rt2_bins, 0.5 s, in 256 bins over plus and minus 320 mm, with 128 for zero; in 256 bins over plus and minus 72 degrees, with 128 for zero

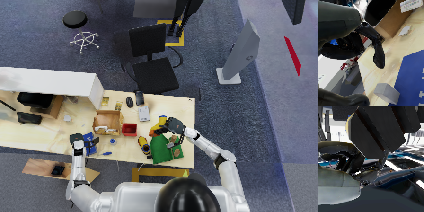R 439 -5 262, 44 68 -59, 1 65 76, 54, tips 23 86 132, 2 163 142, -23 94 76, -48 99 82, -69 120 74. L 387 597 81, -11 32 -94, -94 -35 -2, 39, tips 20 -61 78, 10 -143 140, -18 -101 65, -33 -120 76, -54 -128 64. Camera 46 55 1357, 45 -2 -89, -1 -100 2

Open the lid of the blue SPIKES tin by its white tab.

0 128 128 128 128 128 128 242 128 128 128 128 128 128 128 128 128 128 128 128 128 128 128 127 133 117 128 129 129 170 128 128 128 128 128 128 128 128 128 128 128 128 128 128 128
